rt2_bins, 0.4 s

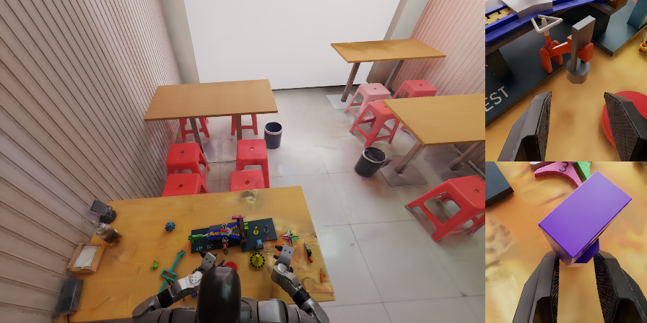R 242 -256 31, 61 -34 -72, -49 -87 0, 24. L 248 54 65, 67 -55 -50, -63 -77 0, 41. Camera -74 -67 1085, 67 -2 -74, -6 -100 -3

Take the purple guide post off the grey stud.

0 128 128 129 128 127 127 220 128 128 128 128 128 128 129
